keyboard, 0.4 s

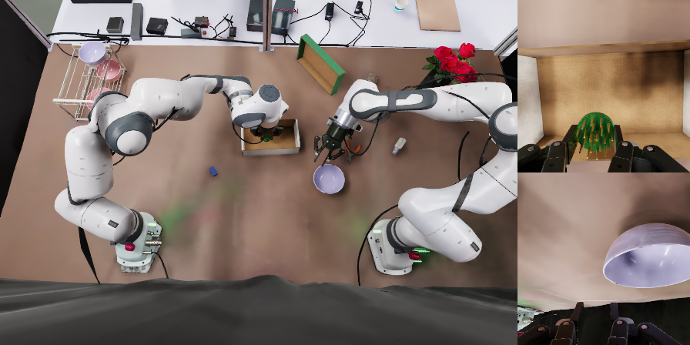R 243 1094 425, -43 60 -67, 86 4 -51, 31. L 22 1120 550, 0 100 4, 100 0 0, 42. Camera 1219, -1 95 32, 100 1 0

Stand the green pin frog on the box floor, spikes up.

L> a8 f2 w21 x40
